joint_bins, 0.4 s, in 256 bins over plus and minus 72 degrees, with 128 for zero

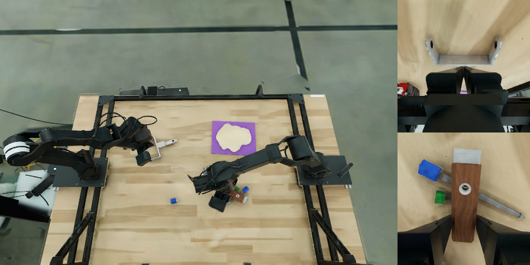R joints 11 125 87 -62 -5 37, -80 -106 20, -5 -18 -98, -89 45 -3, 31. L joints 28 69 19 -5 6 9, 118 219 45, 19 -55 -81, 94 34 0, 0. Camera -291 4 1042, 43 1 -91, -1 -100 -1

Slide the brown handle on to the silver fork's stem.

128 128 129 127 128 128 0 128 128 128 128 128 128 0
